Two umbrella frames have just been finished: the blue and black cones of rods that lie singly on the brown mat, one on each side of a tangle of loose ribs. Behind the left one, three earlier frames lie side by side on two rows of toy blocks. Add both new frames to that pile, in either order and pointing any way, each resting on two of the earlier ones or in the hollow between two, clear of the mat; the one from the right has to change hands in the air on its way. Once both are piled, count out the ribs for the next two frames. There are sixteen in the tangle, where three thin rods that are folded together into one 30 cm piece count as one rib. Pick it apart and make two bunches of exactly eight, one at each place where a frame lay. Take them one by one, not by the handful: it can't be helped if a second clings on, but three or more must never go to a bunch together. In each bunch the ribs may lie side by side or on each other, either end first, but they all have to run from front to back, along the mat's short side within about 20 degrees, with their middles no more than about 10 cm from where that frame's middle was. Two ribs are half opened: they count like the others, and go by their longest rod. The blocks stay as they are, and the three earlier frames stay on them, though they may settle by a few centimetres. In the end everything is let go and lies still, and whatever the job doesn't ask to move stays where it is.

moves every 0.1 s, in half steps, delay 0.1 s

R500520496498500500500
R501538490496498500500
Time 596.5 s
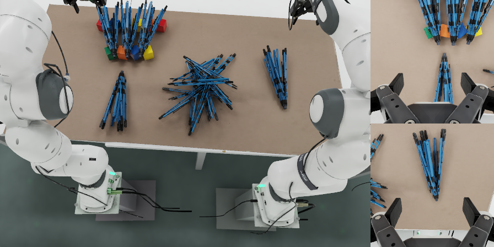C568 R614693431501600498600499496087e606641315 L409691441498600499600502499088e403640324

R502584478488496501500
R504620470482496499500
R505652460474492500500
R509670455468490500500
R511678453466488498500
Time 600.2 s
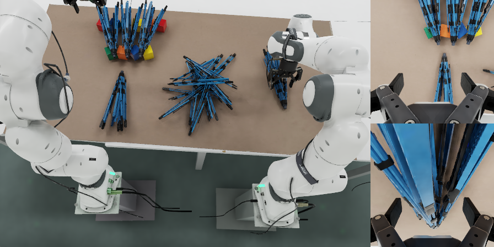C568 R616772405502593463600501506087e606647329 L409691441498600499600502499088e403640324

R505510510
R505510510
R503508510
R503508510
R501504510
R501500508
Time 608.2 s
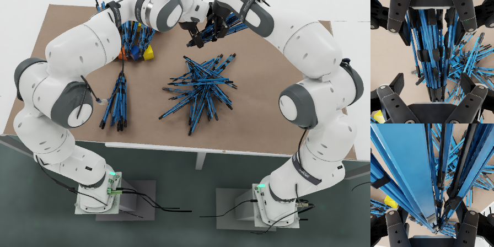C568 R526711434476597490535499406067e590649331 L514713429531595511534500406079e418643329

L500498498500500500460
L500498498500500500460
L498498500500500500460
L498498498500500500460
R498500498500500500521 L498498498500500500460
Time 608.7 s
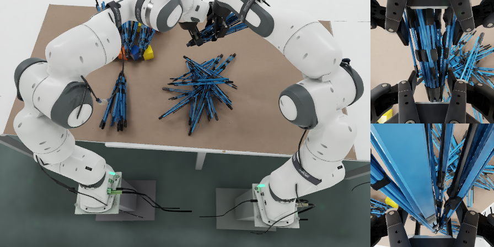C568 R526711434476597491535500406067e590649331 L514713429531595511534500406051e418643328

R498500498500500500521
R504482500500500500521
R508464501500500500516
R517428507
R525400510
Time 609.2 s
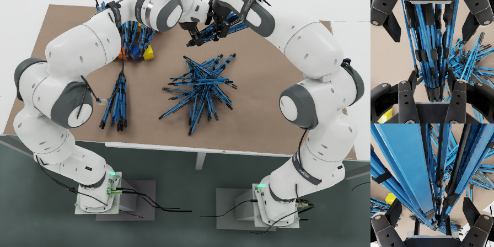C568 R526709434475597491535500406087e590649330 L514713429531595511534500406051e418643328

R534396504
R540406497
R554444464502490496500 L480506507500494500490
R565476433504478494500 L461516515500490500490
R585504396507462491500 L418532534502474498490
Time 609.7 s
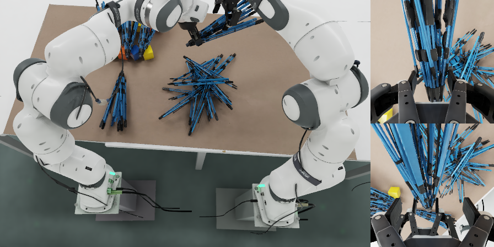C568 R533692431476597491538501408087e592647327 L513713429530595511535500406051e417643328

R603520366509452489500 L385544548504460496490
R619530345513442487500 L354554557504442494490
R627534341517436485500 L338560556504428494490
R623548347523424482500 L333562554505418492490
R618562357525414480500 L333562552505412492490
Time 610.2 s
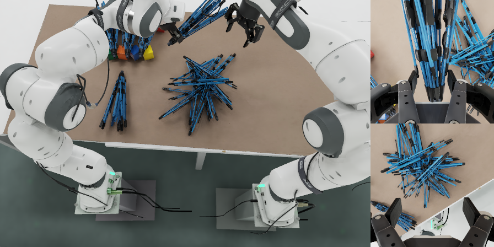C568 R549693408482598488569504428087e599639306 L489722440526594522560502420051e413641324

R602596378525416480500 L333562554508410493490
R589626399523422482500 L336560556508412495490
R563654431521434482500 L340558558508418495490
R543670457519442485500 L344558559508424493490
R527656480517452487500 L368552556506440494490
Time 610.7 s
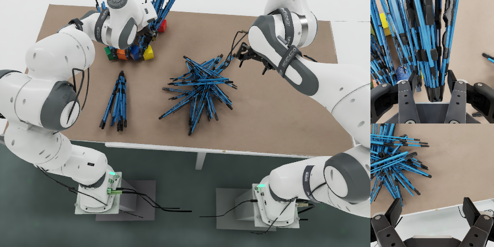C568 R564712388493600493595505470087e605638280 L456735451512592537593502463051e408640322

R518636493513460487500 L389550552506452496490
R512594501511472489500 L435562543504472496490
R511562507509480489500 L470574534502484498490
R507530512507486491500 L496576528502492498490
R505510514507492491500 L508570524502494498490
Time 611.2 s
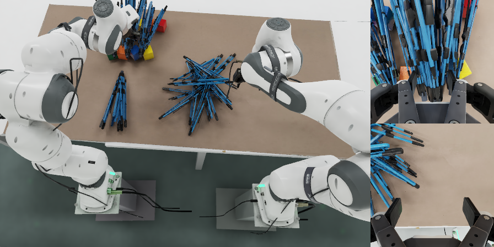C568 R566735384497600497599503489087e606638277 L436744456505591541599501486051e406641325

R503498516506494494500 L512558523
R503496516506494494500 L510548521
R503494516506494494500 L508534522
R503494516506496494500 L508522522
R501496514504498494500 L508514522
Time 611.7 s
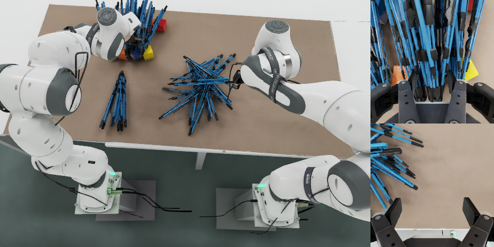C568 R567736385498600499600502492087e607638277 L437753456505591541599501486051e407642330

R501496510 L508510522
R499496508 L507510520
R499496508 L507510520
R498498506 L505510520
R498502504 L505510518
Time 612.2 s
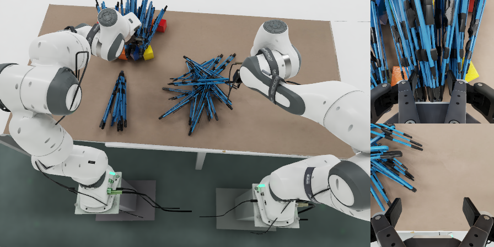C568 R567735386500600501600500493087e607638278 L437753457504591542599501487051e407642330

R498504502 L505510514
L503510512
L502510506
L502510500
L504510496
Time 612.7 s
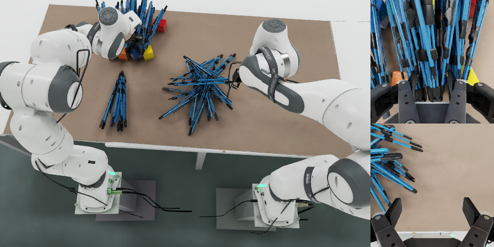C568 R567736387500600500600500492087e607638279 L437753459504590543599501488051e407643332

R502498496 L504510494
R502498496 L503510492
R502498496 L503510492
R502498498 L503510492
L503510492
L503510492
L503510492
L503510492498502500514
L503508492498502500509
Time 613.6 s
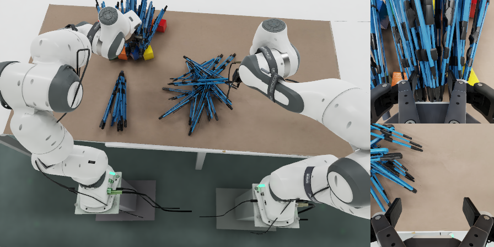C568 R567736387500600499600500492087e606638279 L437753460504590543599501488051e407643332

L503496486498502500509
L503482482
L498462474
L496444466
L492406448
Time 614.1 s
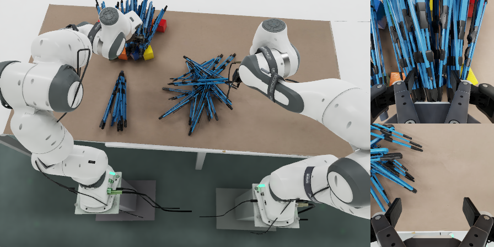C568 R567736387500600499600500492087e606638279 L438753459505590542599501488060e407643332

L487368435
L477366409496500500500
L470380386
L459438347486498501500
L451488315476496500500
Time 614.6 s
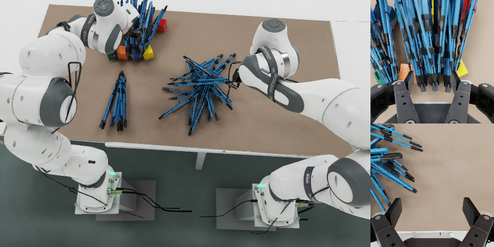C568 R567736387500600499600500492087e606638279 L437738452503591541599501490060e406640320

L445524293466494500500
L444538283462494499500
L445538287462492499500
L447536295464492497500
L460542330476496496500
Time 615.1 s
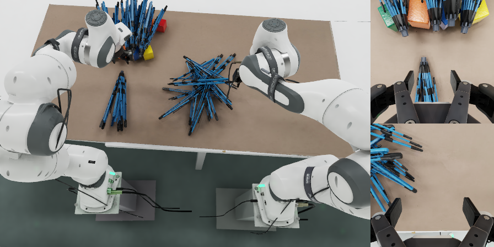C568 R567736387500600500600500492087e607638279 L427747421498598518600502496060e404638302

L470550364487500493500
L485550405495502492500
L494544438501504492500
L501522462503504492500
L504502474503504492500
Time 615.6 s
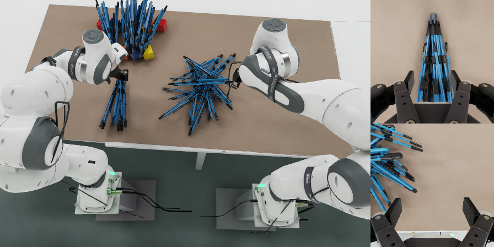C568 R567736387500600500600500492087e607638279 L421758404497600509600503499060e403638295

L507490479503504492500
L507486481503504492500
L507486481503504492500
L507486481503504492500
L505486482504504494500
